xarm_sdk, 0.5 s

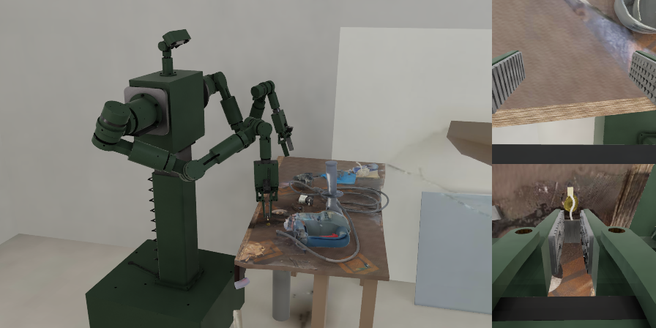R 457 -89 45, 4 2 -100, -94 -34 -4, 14. L 405 438 118, 32 0 -95, 4 -100 2, 85. Camera 943 -1678 857, -32 88 -34, 94 34 0
right.set_servo_cartesian([457.0, -89.1, 45.0, -177.6, 0.5, -70.2])
right.set_gripper_position(144)
left.set_servo_cartesian([404.9, 438.0, 118.2, 179.0, -18.8, 2.5])
left.set_gripper_position(850)

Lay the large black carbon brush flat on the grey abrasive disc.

right.set_servo_cartesian([464.7, -59.7, 44.3, -176.5, 0.2, -66.0])
right.set_gripper_position(94)
